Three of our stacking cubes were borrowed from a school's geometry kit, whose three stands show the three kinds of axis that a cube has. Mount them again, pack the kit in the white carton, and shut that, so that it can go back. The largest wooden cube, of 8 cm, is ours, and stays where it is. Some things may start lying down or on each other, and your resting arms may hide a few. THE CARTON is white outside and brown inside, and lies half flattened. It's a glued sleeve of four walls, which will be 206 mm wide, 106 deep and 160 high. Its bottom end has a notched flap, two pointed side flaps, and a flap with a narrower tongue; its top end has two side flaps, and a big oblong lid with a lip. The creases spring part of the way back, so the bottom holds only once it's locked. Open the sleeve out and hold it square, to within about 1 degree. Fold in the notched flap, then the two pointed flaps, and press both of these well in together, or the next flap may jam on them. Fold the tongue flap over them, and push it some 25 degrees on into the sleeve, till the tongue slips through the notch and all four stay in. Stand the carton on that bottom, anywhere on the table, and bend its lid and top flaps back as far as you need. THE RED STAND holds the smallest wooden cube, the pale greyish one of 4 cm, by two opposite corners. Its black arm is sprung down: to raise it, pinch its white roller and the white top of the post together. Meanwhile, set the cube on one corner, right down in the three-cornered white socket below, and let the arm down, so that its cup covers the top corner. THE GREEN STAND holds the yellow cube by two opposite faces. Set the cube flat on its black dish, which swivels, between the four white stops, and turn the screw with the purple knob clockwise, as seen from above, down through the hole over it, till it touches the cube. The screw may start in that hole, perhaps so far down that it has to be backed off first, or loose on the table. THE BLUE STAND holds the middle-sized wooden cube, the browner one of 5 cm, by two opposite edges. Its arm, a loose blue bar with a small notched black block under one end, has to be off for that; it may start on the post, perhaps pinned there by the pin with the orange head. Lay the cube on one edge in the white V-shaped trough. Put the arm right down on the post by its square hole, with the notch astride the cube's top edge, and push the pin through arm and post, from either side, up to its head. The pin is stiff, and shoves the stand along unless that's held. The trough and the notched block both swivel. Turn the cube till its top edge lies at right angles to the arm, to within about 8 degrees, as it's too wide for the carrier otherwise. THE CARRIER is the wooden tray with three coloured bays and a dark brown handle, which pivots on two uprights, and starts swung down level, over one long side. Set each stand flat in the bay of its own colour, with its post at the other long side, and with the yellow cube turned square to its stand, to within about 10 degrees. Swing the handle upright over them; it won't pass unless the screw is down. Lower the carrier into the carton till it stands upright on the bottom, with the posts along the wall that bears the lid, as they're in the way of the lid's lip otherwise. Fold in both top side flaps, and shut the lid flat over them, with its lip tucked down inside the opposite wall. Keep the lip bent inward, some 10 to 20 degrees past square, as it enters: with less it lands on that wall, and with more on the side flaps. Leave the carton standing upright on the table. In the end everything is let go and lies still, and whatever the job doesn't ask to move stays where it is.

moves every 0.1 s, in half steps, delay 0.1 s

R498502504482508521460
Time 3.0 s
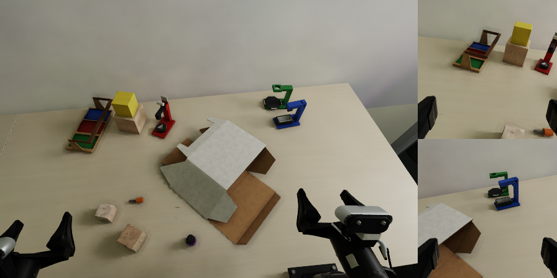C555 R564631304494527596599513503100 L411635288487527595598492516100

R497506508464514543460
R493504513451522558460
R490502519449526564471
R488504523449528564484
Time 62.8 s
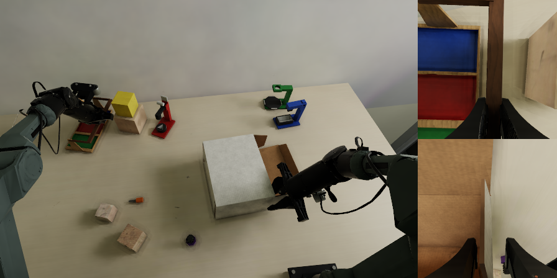C555 R542671309444582489520501402029 L405668385504590544599502488012

L496500498498500500489
L496500498498500500489
L496500498
hold
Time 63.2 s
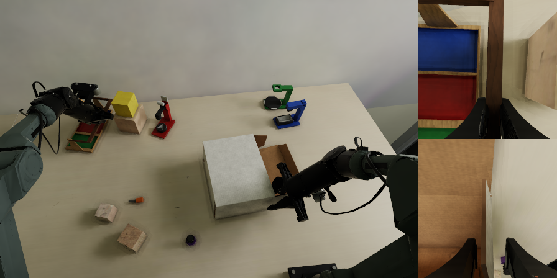C555 R542671309444582489520501402029 L405668385504590544599502488012

R498500500500502500470
R498500500500502500470
R500500500500502500485
hold
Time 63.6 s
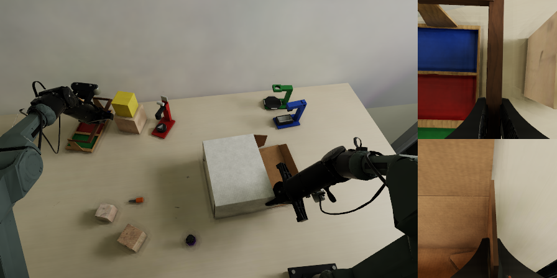C555 R541671309444582490520501402002 L405668385504590543599501487012

hold
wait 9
R500474500 L500472498
R500448500 L500444496
R503432506506500500498 L476438470
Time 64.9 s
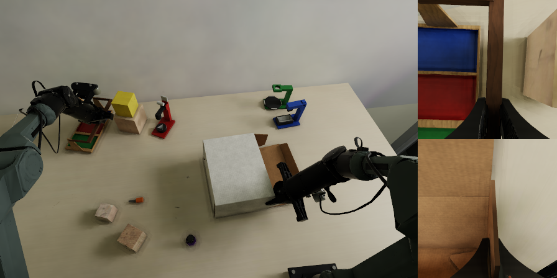C555 R542668310444583492518502402002 L405667384505591541599500487013

R509426513510498501498 L452436448
R534434549535500495498 L430450420
R558440581557506489498 L423468405506500498490
R582442599572508480498 L430480394506500498490
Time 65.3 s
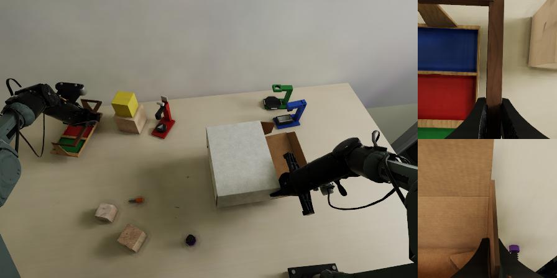C555 R546658315446584504516515402002 L396660371506592539599499487013

R598438606578510474498 L437482388508498501490
R613430593573512464498 L447486381510496503490
R622424578568514457498 L454490378510494503490
R629426561560516451498 L462496373508492505490
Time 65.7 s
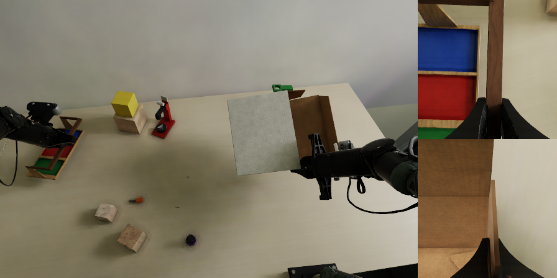C555 R563649330462583542515550415002 L387659349507592540599498489013

R636430549557516446498 L469502369507492507490
R640440535549516442498 L479508364505490506490
R642448526543516439498 L485514358505490508490
R646456502529518434498 L493526387503492508490
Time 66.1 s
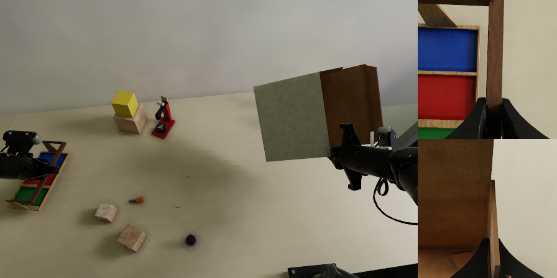C555 R585640336491574567525566430002 L384661324504591540600498494013

R652462478518522429498 L497536417503494508490
R654468460504524428498 L495536459503496506490
R654472452496522425498 L493532483503496506490
R653478446488522427498 L492518497504496504490
